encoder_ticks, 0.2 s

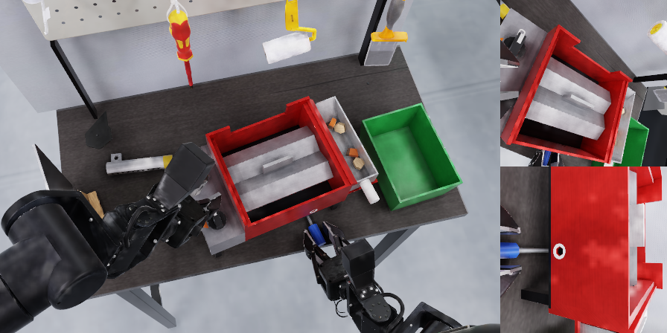R joints 15 -23 38 -80 -22 -13 -23, 357 -143 21, 90 14 -42, 16 -99 0, 35. L joints -50 48 -80 -113 61 39 12, 426 46 188, 42 -53 -74, -83 -56 -8, 25. Camera 142 44 953, 38 -10 -92, -25 -97 0
2216,1787,2475,1140,1800,1896,1792,35,1482,2592,1142,762,2741,2494,2183,25

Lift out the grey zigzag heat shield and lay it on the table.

2235,1767,2474,1095,1797,1910,1779,36,1439,2536,1123,817,2711,2520,2108,24
